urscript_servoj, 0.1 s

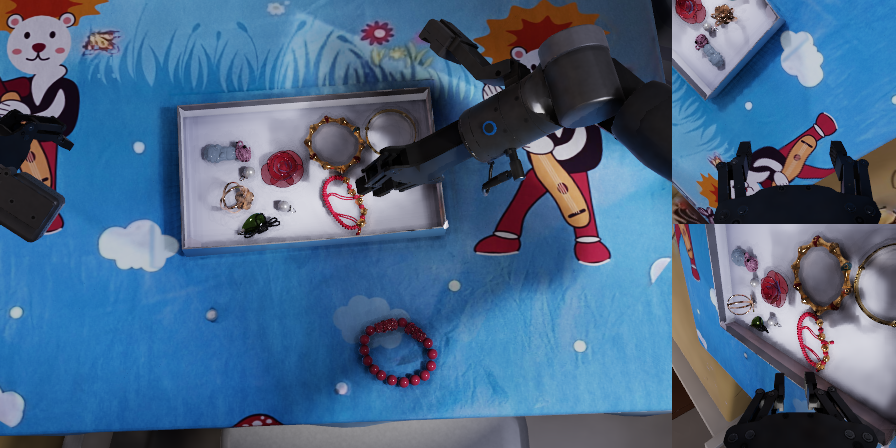R joints 50 28 -72 -67 122 59 -15, 406 11 71, -13 70 -70, 12 -69 -71, 19. L joints -94 74 111 -91 -3 -26 -62, 398 345 160, 7 -27 -96, -75 62 -23, 72. Camera 115 59 906, 29 -1 -96, -3 -100 0
servoj([0.8812, 0.4854, -1.2613, -1.1748, 2.1258, 1.0275, -0.2593]) # right
rq_move(187) # right
servoj([-1.6345, 1.2853, 1.9460, -1.5925, -0.0512, -0.4570, -1.0753]) # left
rq_move(3) # left

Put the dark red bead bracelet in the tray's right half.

servoj([0.9157, 0.5022, -1.3082, -1.1960, 2.1641, 1.0113, -0.2633]) # right
rq_move(182) # right
rq_move(1) # left
